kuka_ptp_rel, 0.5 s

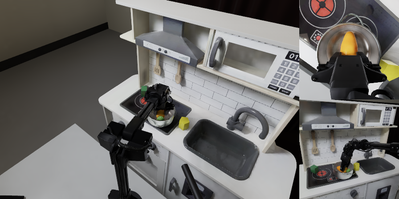R joints 15 3 10 5 62 -22, 331 103 50, 23 15 -96, 58 -81 1, 33. Camera -112 -168 592, 59 44 -67, 59 -81 0

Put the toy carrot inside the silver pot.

PTP_REL {A1 -0.01, A2 -0.04, A3 0.20, A4 -0.01, A5 -0.34, A6 0.05}
GRIP(23.8)
